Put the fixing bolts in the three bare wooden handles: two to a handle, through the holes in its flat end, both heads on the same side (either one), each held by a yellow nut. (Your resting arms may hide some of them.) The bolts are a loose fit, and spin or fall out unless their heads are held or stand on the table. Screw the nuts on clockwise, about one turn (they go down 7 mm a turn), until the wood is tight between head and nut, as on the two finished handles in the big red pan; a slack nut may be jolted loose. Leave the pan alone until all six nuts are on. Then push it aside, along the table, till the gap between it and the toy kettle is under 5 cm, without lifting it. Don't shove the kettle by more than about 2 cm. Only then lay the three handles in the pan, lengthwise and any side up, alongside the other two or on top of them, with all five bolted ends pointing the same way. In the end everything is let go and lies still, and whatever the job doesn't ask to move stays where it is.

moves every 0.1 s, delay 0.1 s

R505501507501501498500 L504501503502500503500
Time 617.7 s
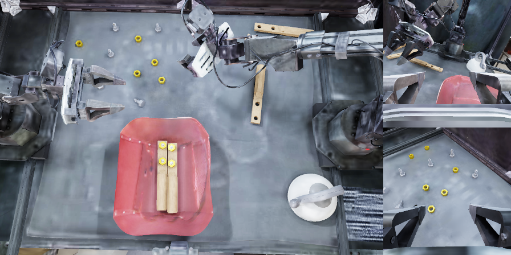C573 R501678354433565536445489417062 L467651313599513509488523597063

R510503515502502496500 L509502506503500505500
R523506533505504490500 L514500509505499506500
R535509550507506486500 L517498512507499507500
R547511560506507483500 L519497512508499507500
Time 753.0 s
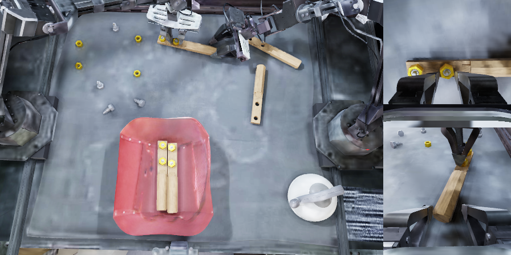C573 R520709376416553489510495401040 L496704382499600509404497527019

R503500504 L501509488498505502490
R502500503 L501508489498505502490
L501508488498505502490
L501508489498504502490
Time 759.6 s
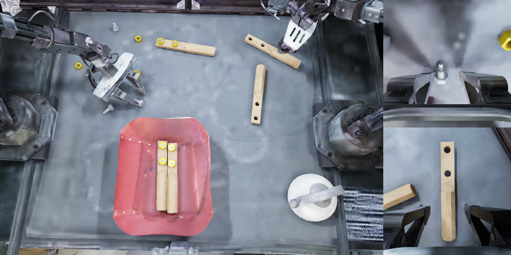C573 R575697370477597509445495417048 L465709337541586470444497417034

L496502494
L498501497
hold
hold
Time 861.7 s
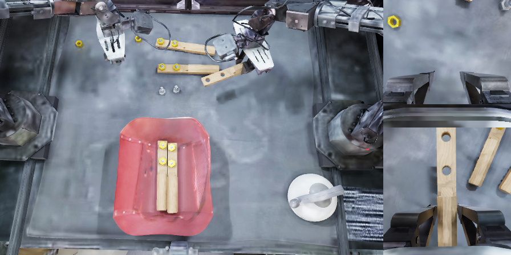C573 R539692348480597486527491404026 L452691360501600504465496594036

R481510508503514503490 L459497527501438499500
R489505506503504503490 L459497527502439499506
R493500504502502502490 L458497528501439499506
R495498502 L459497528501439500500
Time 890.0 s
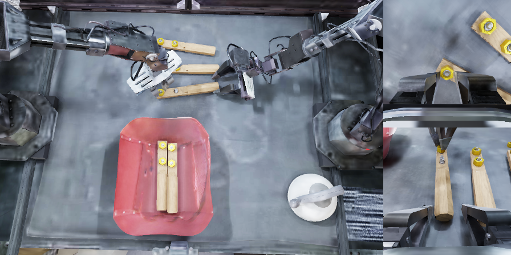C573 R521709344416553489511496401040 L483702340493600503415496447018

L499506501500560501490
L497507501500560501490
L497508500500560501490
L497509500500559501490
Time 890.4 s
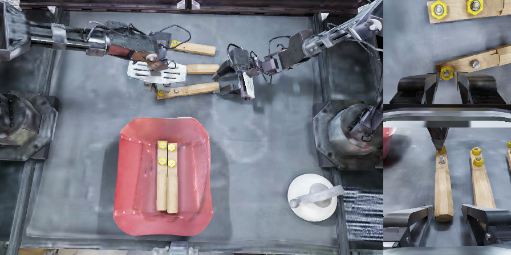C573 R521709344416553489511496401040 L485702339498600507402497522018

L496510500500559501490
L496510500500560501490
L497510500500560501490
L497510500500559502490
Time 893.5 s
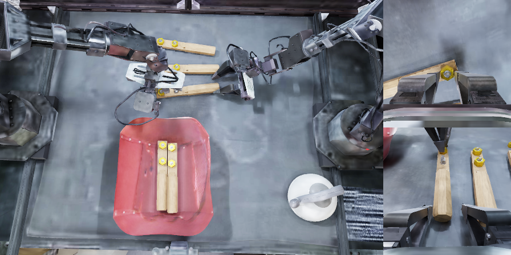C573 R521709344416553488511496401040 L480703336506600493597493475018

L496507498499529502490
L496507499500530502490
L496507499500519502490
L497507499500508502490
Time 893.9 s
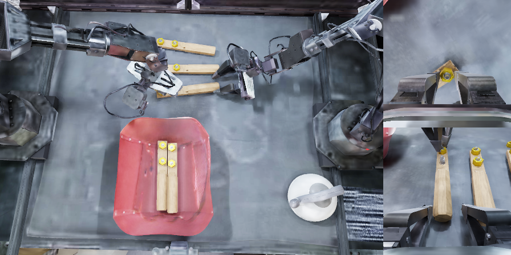C573 R521709344416553489510496401040 L479703337502600492584493446018

L497507498
R500500498 L498506499
L497507498
L497506498
L497506498
L497507498
L498507499
L497506499
L497506499
L497507499
L497507499
L497507499499513501490
L497508499499524502490
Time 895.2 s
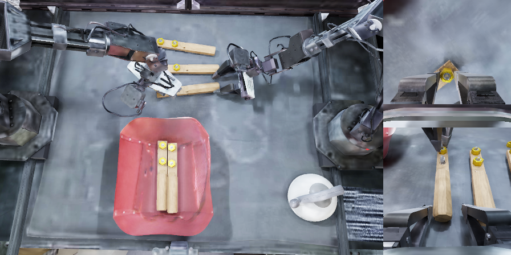C573 R521709344416553489511496401040 L479704337502600492581494441017

L497508498500531502490
L497507498500532502490
R499499502 L498507497500521501490
L498507497499510501490
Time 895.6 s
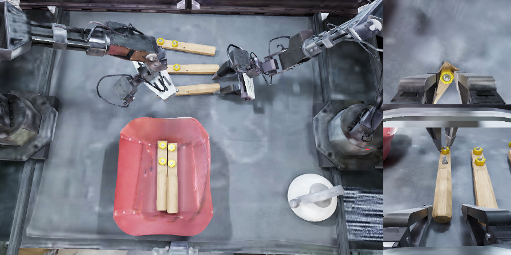C573 R521709344416553488511495401040 L479704339499600493557495418017

L499506497499503501490
L499506497
L499506497
L498507497
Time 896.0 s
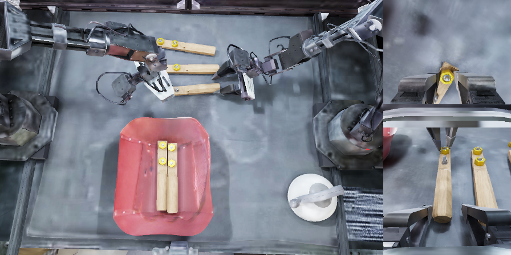C573 R521709344416553488511495401040 L479704339498600493553495415017

L498507497
L498507497
L499506497
L499506497
L499506497
L498507497
L498507497
L498507496499508501490
L499507497499515501490
L498507497499519501490
L498507497500520501490
L499507497500513501490
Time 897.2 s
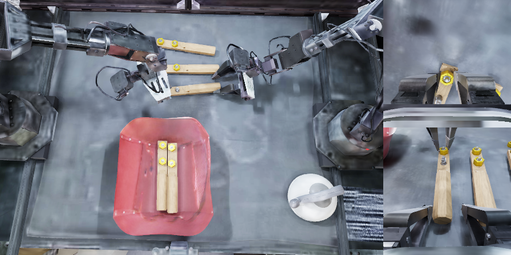C573 R521709344416553489511496401040 L479704339497600493537495407016

L498507497499506501490
L499506496
L499506497
L499506496
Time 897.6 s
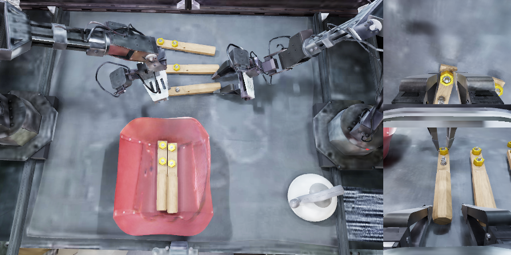C573 R521709344416553489511496401040 L479704340497600494530495405016

L499506496
L499506496
L499506496
L499506496
L499506496
L499506496
L499506496
L499506496
L499506496
L499504497499499501490
L499502498
L499501499499498501490
L500499500499497501490
L499499500499497501520
L501498500500498501520
L502498501500499500515
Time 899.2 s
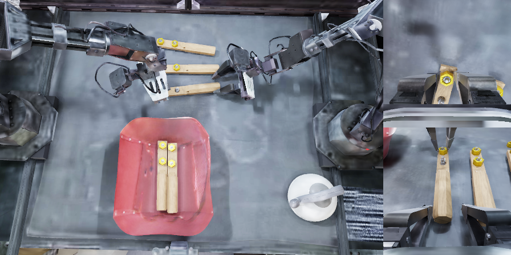C573 R521709344416553489511496401040 L478704339496600493531495405025

L503498501
L503489501
L503480501
L500465512500489499500
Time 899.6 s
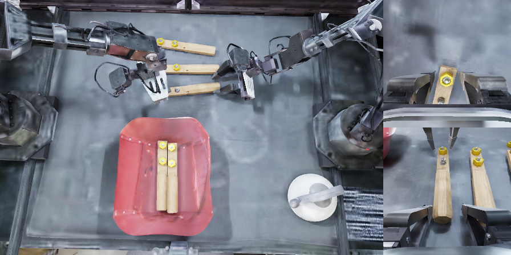C573 R521709344416553489511496401040 L478703339494600493532495405033

L498451523501479498500
L491461545501460498500
L485477563502445497500
L480489572502437498506
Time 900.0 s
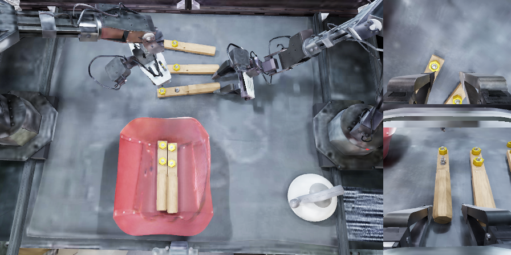C573 R521709344416553489511496401040 L476693346496600492561496421033

L480492573502437498506
L480495572502437498506
L480498572501437499500
L481498568501441499500
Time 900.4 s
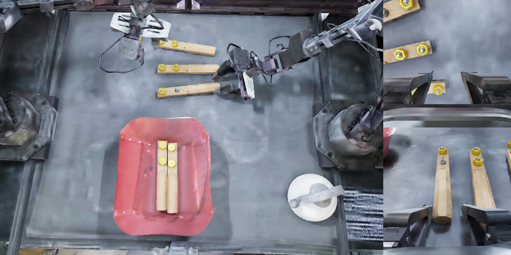C573 R521709344416553489511496401040 L470691369504600494599496488040

L482499565501444500500
L488505545501462499500
L493511528501479499500
L498509513501491499500
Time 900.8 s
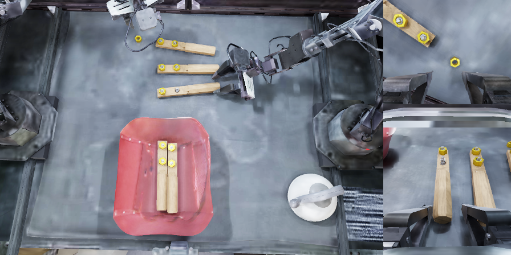C573 R521709344416553489511496401040 L466693387505600497588497547041

L501503507501496499500
L501498506
L501497506
L501496506
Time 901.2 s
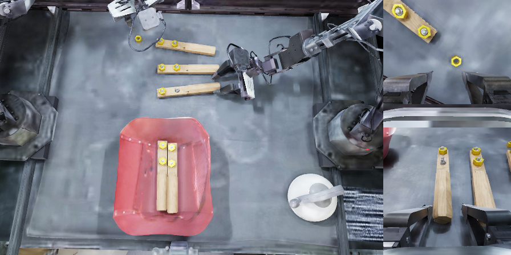C573 R521709344416553489511496401040 L466695387505600497587497548041

L501497506
L500497504
L500498503
L500499502
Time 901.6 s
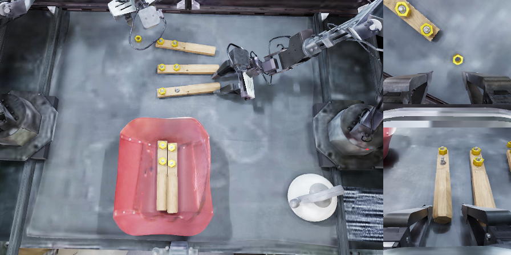C573 R521709344416553489511496401040 L466694388506600498587496549041

hold
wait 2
R500501498 L496502496
R500500497 L492503492
R500500495 L487513488500499500500
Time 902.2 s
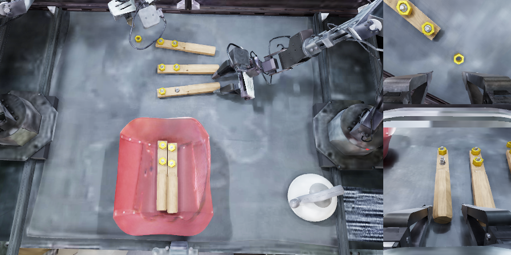C573 R521709345416553489510496401040 L466695388506600498587496550041

R501501493 L485519486
R501501494 L490525490
R502501495 L494529494
R502501496 L497525497
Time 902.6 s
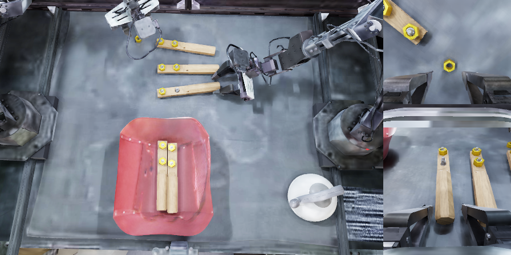C573 R521709344416553489510496401040 L463702386507600499586495550041

R502501496 L497522497
R501501496 L496514496
R501500496 L496508496
R500499498 L496506496
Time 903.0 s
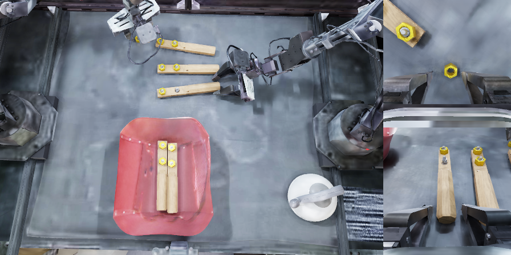C573 R521709343416553489510495401040 L463707386508600499586494551041

L496505496
L496504496
L496504496
L497504497
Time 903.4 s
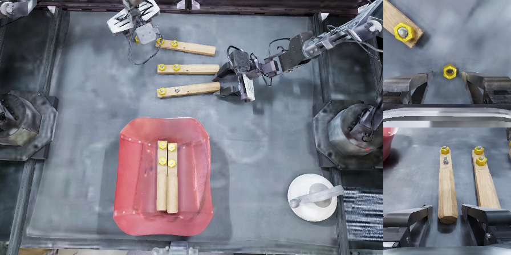C573 R521709343416553489510495401040 L463708385507600499586494551041

L498503498
L499501499
L500500500
hold
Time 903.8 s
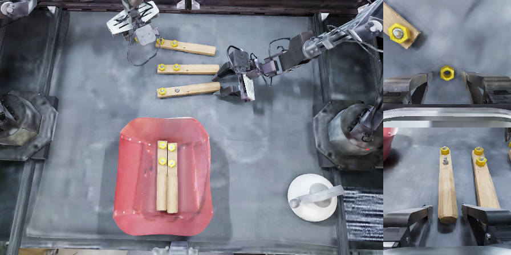C573 R521709343416553489511496401040 L462709385506600499586495551041

L500500500500499500460
L500500500500499500460
L500500500500499500473
L500500500500500500483
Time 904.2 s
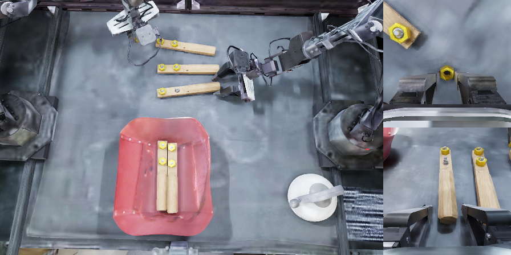C573 R521709343416553489511496401040 L462709385506600499586495551018

L500500500500500500483
L500500499500500500483
L500490500
L500481500
L502458499500497500490
L506434500502494498490
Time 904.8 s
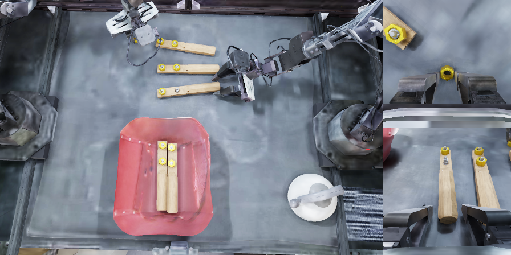C573 R521709343416553489511496401040 L461707384504600497585498552018

L516439489503472498490
L525456475503453498490
L532475465503443498490
L535484462502442498490
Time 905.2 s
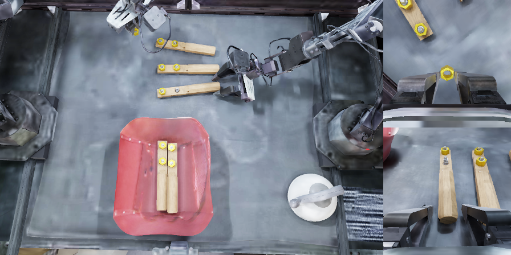C573 R521709343416553489511496401040 L467692377503600500547498588018

L534487464503441498490
L533488465502441498490
L533489465502441498490
L533491465502441498490
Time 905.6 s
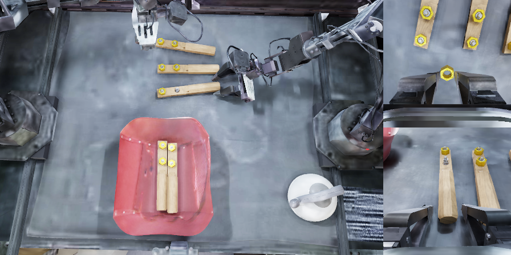C573 R521709343416553489511496401040 L476691367501600503479497598018

L533493464502441498490
L533493464502440498490
L533495463502441498490
L533496463502441498490
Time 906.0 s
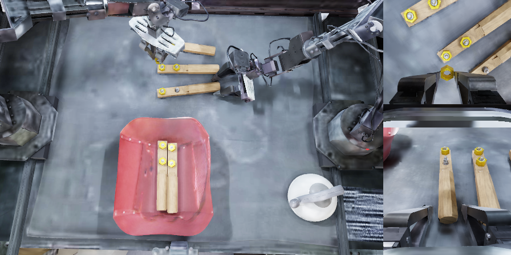C573 R521709343416553489511496401040 L485690356498600503415496552018

L532497463502441498490
L532498463502441498490
L525510473502459498490
L518520483501476498490
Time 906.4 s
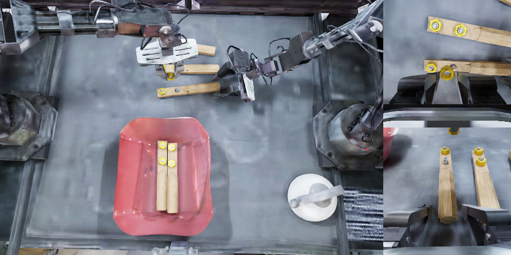C573 R521709343416553489511496401040 L493691344495600501403496478018

L511519493501490499490
L504516498501497500490
L502512498
L501510497
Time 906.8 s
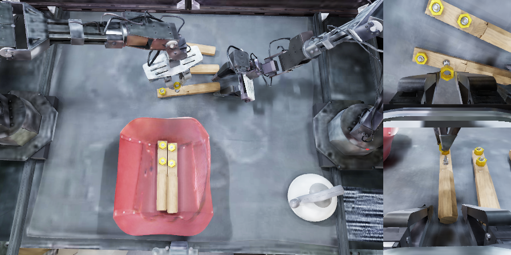C573 R521709343416553489511496401040 L495697342496600501407497463018

L501506498
L501502498
L501500498
L501500498
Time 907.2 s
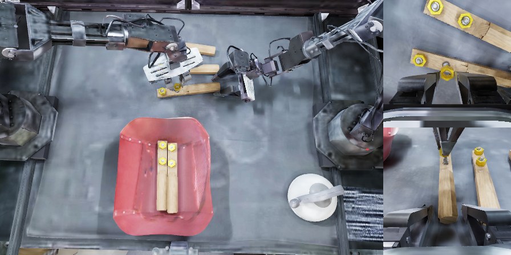C573 R521709343416553489511496401040 L495699342496600501407497463018

L501500498
L501500498
hold
hold
hold
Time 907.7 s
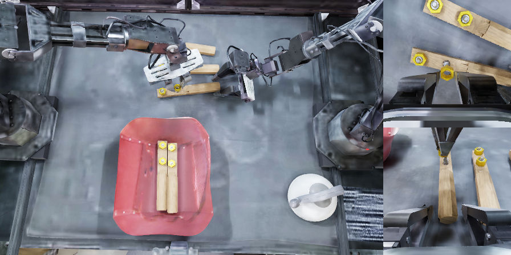C573 R521709343416553489511496401040 L496699342496600502407497464018

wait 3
L499503500
L499505500500500501490
L498507499499492502490
L498508500499485502490
L499506500499469502490
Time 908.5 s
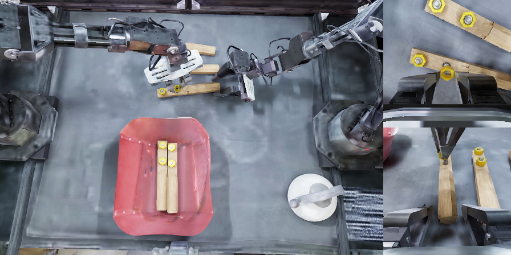C573 R521709343416553489511496401040 L495701342495600501409496458018

L499504500500456502490
L500503500500449501490
L500504500500449501490
L500504500500449501490
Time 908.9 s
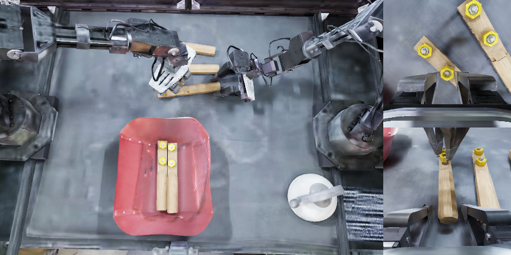C573 R521709343416553489511496401040 L494702342494600498446495416018

L499504501500448501490
L499503500500457501490
L499504500500465501490
L499503500500481501490
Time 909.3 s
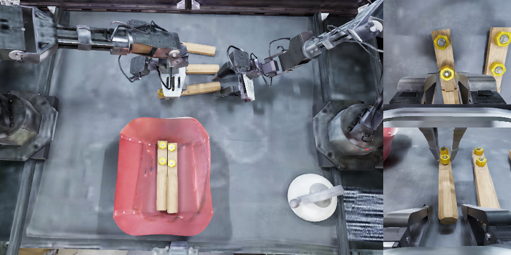C573 R521709343416553489511496401040 L493703341495600495504495400018

L499503500500492501490
L498503500
L498503499
L498503499
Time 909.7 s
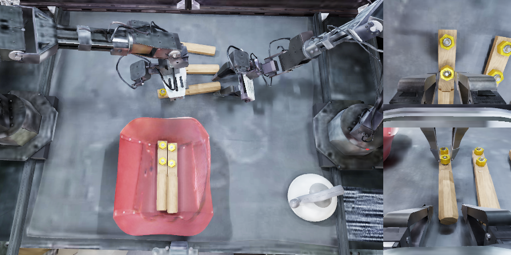C573 R521709343416553489511496401040 L492703341496600494515495401018

L499503499
L498503500
L499503499
L499503499
L499503499
L499503499
L499503499
L498503500
L498503500499511501490
L498504499499521501490
L498505499500539501490
L497506498500551501490
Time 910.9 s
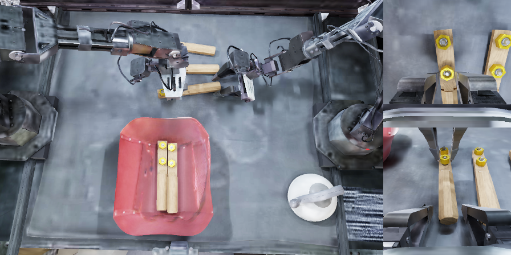C573 R521709343416553489511496401040 L493703341495600495497495400018

L496507498500557501490
L496507498500559501490
L495507498500559501490
L495507498500559502490
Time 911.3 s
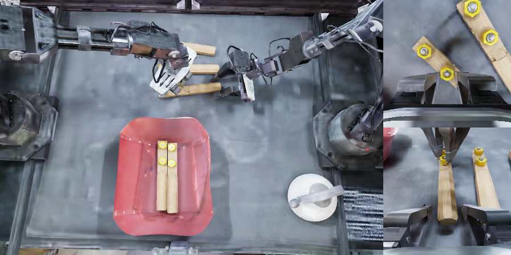C573 R521709343416553489511496401040 L495703342494600501431496427018

L494507498500559502490
L494508498500559502490
L494508499500559501490
L493508499500559501490
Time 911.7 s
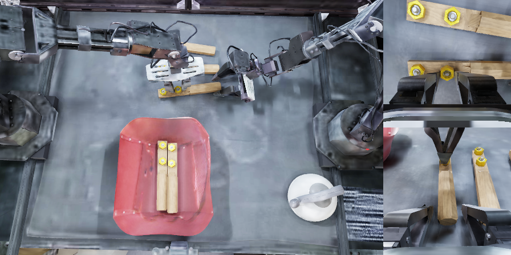C573 R521709343416553489511496401040 L497703342497600506400497495018

L493508499500559502490
L494509499500558502490
L493508499500558502490
L493509499500558502490
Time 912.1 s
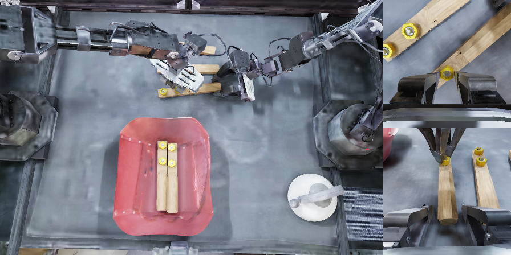C573 R521709343416553489511496401040 L498703340503600509425497566018

L492509499500559503490
L492509499500559503490
L493509499499559503490
L493509500499558503490
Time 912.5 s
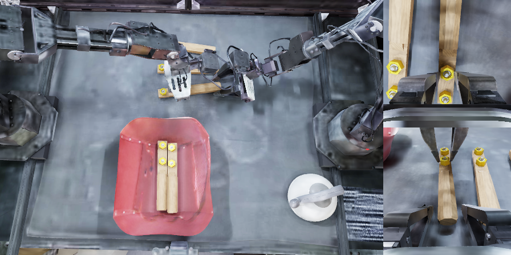C573 R521709343416553489511496401040 L497703338509599506492495600018

L494509500499558503490
L494509501500558503490
L494508503500558502490
L494509503500558502490
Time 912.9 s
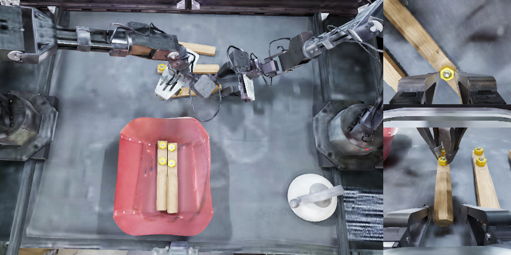C573 R521709343416553489511496401040 L496704336511599500563493577018

L494509503500558503490
L494509503500558503490
L494509503500558503490
L495508503500558502490
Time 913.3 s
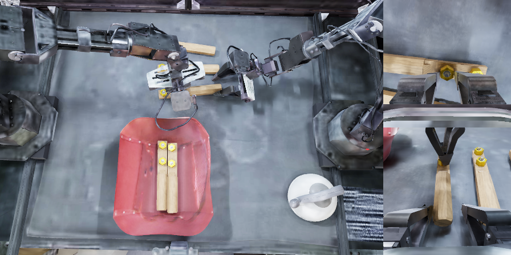C573 R521709343416553489511496401040 L493704337509599494599492511018

L495509502500558503490
L495509503500558503490
L495508502500558502490
L495508502500558502490
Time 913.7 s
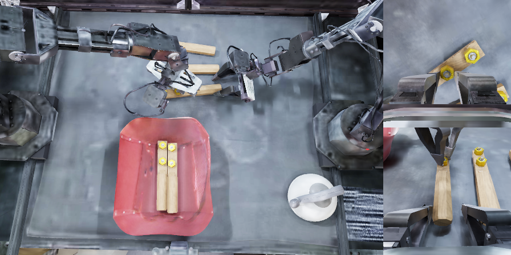C573 R521709343416553489511496401040 L492704338503600492579493439018

L495508503500546502490
L495509503500535503490
L495509503500520502490
L495508502500509502490
